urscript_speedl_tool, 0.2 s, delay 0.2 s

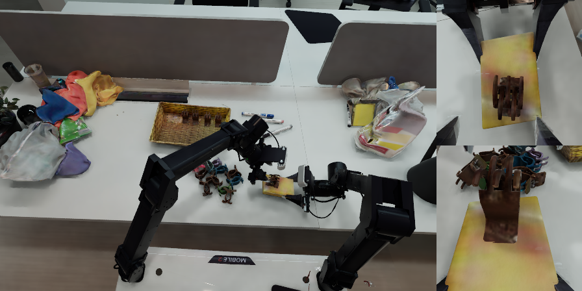R 244 843 388, -91 37 19, 21 2 98, 60. L 178 774 412, 59 80 -13, -27 4 -96, 50. Camera 896, 1 83 56, 100 -1 0

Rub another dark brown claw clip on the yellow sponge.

speedl(in_tool([0.000, 0.000, 0.000, 0.00, 0.00, 0.00]), a=5) # right
rq_move(194) # right
speedl(in_tool([0.003, -0.003, -0.002, 0.00, 0.01, -0.02]), a=5) # left
rq_move(109) # left
